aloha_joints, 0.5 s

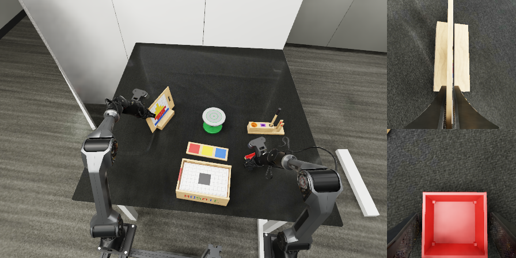R joints 10 103 -48 28 14 -46, 372 -250 22, 40 19 -90, 44 -90 1, 75. L joints 10 126 -102 -37 48 48, 546 277 123, 45 -41 -79, -43 -88 21, 4. Camera -137 33 999, 57 2 -82, 6 -100 2
[0.172, 2.195, -1.782, -0.645, 0.843, 0.830, 0.04, 0.183, 1.793, -0.841, 0.495, 0.240, -0.800, 0.70]

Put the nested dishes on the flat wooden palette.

[0.167, 2.196, -1.784, -0.637, 0.841, 0.817, 0.37, 0.183, 1.793, -0.840, 0.496, 0.236, -0.790, 0.17]
